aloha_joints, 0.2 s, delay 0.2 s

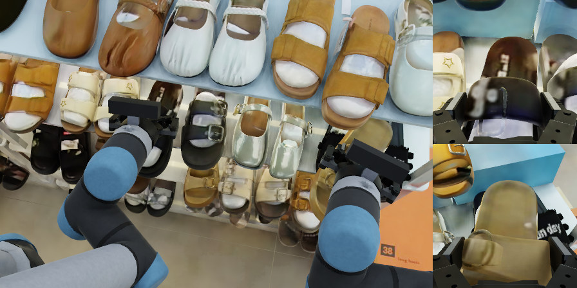R joints -178 -102 148 -181 -105 14, 424 -195 547, 70 -23 -68, -31 -95 0, 73. L joints -217 -88 152 -192 -62 -30, 471 239 469, 72 4 -70, 6 -100 0, 65. Camera 114 24 1300, 35 7 -93, 20 -98 0
[-3.787, -1.534, 2.649, -3.352, -1.088, -0.529, 0.77, -3.112, -1.780, 2.575, -3.157, -1.827, 0.239, 0.85]

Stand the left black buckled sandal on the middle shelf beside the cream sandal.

[-3.723, -1.371, 2.586, -3.476, -1.128, -0.475, 0.31, -3.112, -1.780, 2.575, -3.157, -1.827, 0.239, 0.40]
